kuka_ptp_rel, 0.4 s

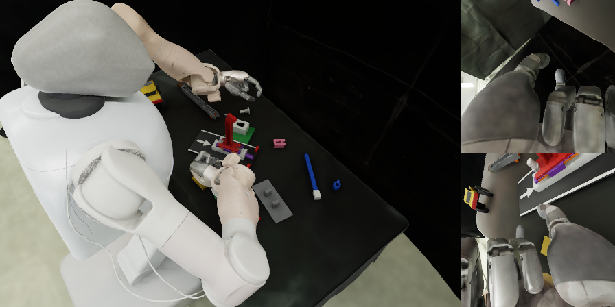R joints 44 -57 11 105 105 -48 -23, 305 -20 77, 56 77 -29, 80 -60 -5, 41, tips -49 -72 200, -45 -121 199, -22 -78 97, -3 -80 91, 16 -85 80. L joints 94 -29 -41 71 -11 -28 21, 592 60 146, 21 -86 -46, 95 29 -12, 22, tips -42 81 194, -41 111 194, -25 78 97, -3 80 93, 15 86 83. Camera -18 -594 950, 36 49 -79, 80 -61 -1

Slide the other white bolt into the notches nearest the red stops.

R: GRIP(42.8)
L: PTP_REL {A1 2.14, A2 4.10, A3 -6.43, A4 -6.57, A5 -19.70, A6 3.32, A7 -0.73}
L: GRIP(24.4)
